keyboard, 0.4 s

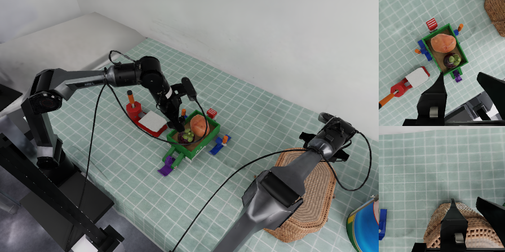R 423 706 445, 23 93 30, 79 0 -61, 50. L -43 624 518, 26 96 8, 32 0 -95, 75. Camera 826, 0 79 62, 100 1 0

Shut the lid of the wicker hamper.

R> a1 r26 i2 l2 x1
